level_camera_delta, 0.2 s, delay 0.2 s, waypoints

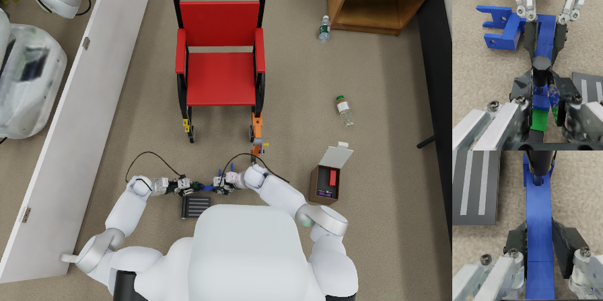R -67 1412 332, -65 76 2, 2 -1 100, 22. L -111 1371 331, 83 54 14, 15 3 -99, 16. Camera 1440, 0 94 35, 100 0 0

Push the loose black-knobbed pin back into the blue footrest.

R500500500500500500478 L494525499500500500484
